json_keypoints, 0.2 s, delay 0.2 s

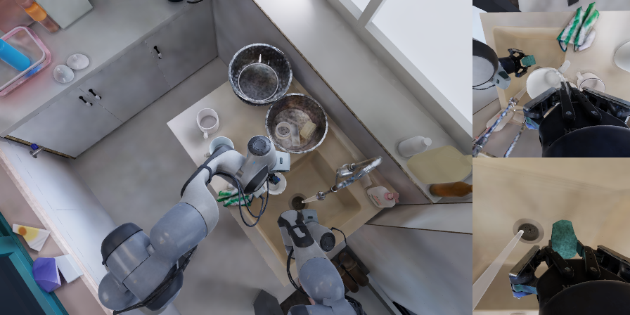R 446 -95 84, 4 28 -96, -97 24 3, 55. L 537 111 333, -5 -21 -98, 29 93 -21, 7. Camera 357 139 1562, 14 9 -99, 51 -86 -1
{"right": {"points": [440.9, -128.3, 199.2, 482.7, -104.1, 83.0, 409.6, -86.0, 85.0]}, "left": {"points": [542.8, 135.7, 450.3, 540.7, 123.7, 330.2, 532.6, 98.1, 336.0]}}

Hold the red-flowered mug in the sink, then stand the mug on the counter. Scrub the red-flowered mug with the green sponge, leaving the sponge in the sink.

{"right": {"points": [449.7, -116.4, 176.0, 472.7, -96.0, 58.7, 438.3, -87.5, 58.8]}, "left": {"points": [579.8, 182.8, 453.0, 575.9, 170.6, 333.2, 569.8, 151.8, 337.0]}}
